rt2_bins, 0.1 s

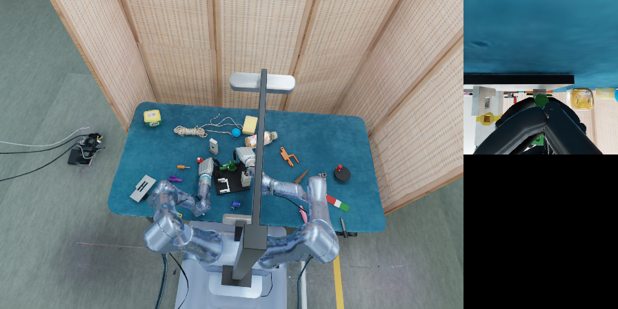R 454 41 77, -19 68 -71, 96 28 1, 21, tips -29 100 108, -51 117 133, -52 87 95, -55 85 65, -70 83 53. L 435 116 26, 30 -83 -46, 94 33 1, 16, tips 19 102 110, 43 112 135, 38 76 82, 48 74 63, 62 70 51. Camera -155 32 1297, 47 2 -88, 8 -100 2

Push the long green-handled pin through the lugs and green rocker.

0 129 124 132 128 128 128 181 128 128 128 128 128 128 128 128 128 128 128 128 128 128 128 128 128 128 128 128 128 255 128 128 128 128 128 128 128 128 128 128 128 128 128 128 128
